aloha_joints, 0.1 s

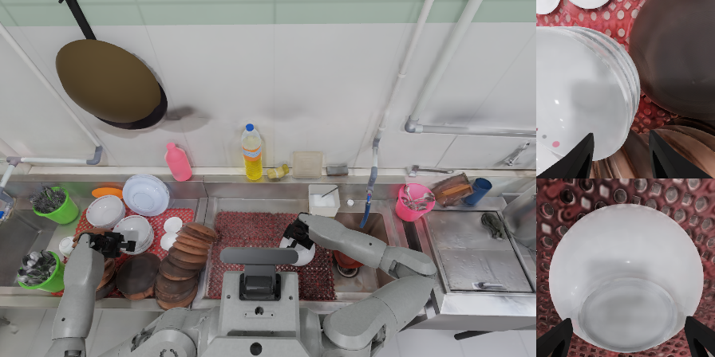R joints -52 -52 78 114 29 -1 82, 448 -141 353, 1 2 -100, 49 87 2, 88. L joints -40 57 41 -105 -23 -10 76, 383 633 431, 29 -4 -96, -96 4 -29, 45. Camera -94 -37 1651, 57 3 -82, 2 -100 -2
[-0.695, 0.996, 0.714, -1.839, -0.404, -0.172, 1.328, 0.50, -0.914, -0.908, 1.355, 1.989, 0.498, -0.015, 1.425, 0.98]

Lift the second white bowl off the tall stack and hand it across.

[-0.698, 0.995, 0.712, -1.837, -0.417, -0.173, 1.321, 0.51, -0.949, -0.920, 1.363, 2.013, 0.478, -0.025, 1.452, 1.00]
